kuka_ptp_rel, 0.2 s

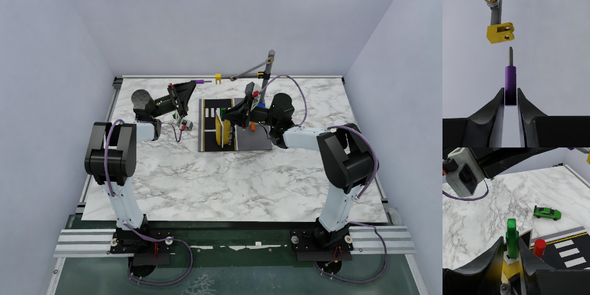R joints 24 111 60 54 -52 3, 399 19 185, 26 97 4, 97 -26 -2, 14. L joints -5 113 60 70 65 88, 482 130 245, 34 -93 10, 25 -1 -97, 13. Camera -108 40 840, 49 -1 -87, -1 -100 0

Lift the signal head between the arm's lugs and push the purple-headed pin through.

R: PTP_REL {A1 0.08, A2 -1.02, A3 0.62, A4 -1.29, A5 0.11, A6 -0.05}
R: GRIP(0.0)
L: GRIP(0.0)
